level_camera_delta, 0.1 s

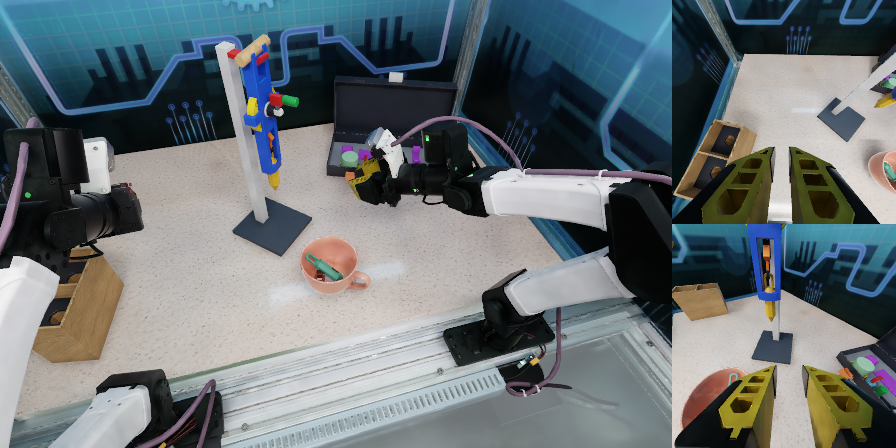R 42 499 558, -86 33 38, 38 -7 92, 27. L -329 417 401, -21 64 74, 96 0 27, 15. Camera 694, 0 75 66, 100 0 0

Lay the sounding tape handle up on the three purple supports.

R464459505512504528499 L500500500500500500499
